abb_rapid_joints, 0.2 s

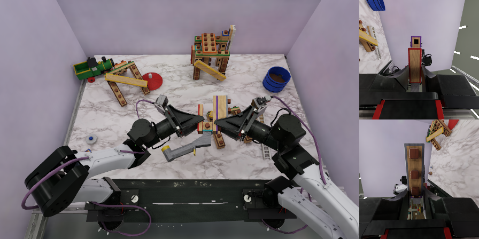R joints 26 38 28 7 -29 78, 196 -86 270, 57 82 -8, 10 -16 -98, 31. L joints -46 77 26 61 15 -92, 214 -22 262, 48 -86 17, -8 15 98, 31. Camera -107 49 848, 48 -1 -88, -1 -100 0
T_ROB_R: MoveAbsJ [25.6,38.2,27.6,6.8,-29.4,78.0], vmax, fine, tool0;
T_ROB_R: g_MoveTo 31.3;
T_ROB_L: MoveAbsJ [-46.3,76.6,25.6,61.1,15.0,-92.2], vmax, fine, tool0;
T_ROB_L: g_MoveTo 31.2;

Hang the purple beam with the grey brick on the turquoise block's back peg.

T_ROB_R: MoveAbsJ [25.3,38.2,27.4,7.4,-29.3,77.7], vmax, fine, tool0;
T_ROB_R: g_MoveTo 0.0;
T_ROB_L: MoveAbsJ [-46.0,76.7,25.2,61.4,15.6,-92.0], vmax, fine, tool0;
T_ROB_L: g_MoveTo 0.0;
